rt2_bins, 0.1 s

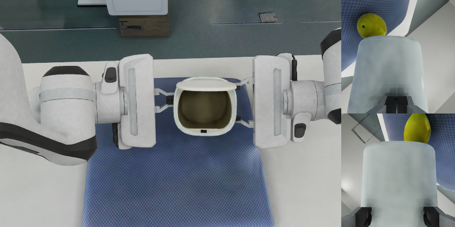R 533 -143 215, 5 99 -9, -75 -3 -66, 58. L 544 4 215, 12 -99 -12, 75 2 66, 1. Camera 59 10 874, 56 -1 -83, -2 -100 0

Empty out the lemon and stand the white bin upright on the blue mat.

0 113 122 125 128 152 128 65 113 122 125 128 152 128 255
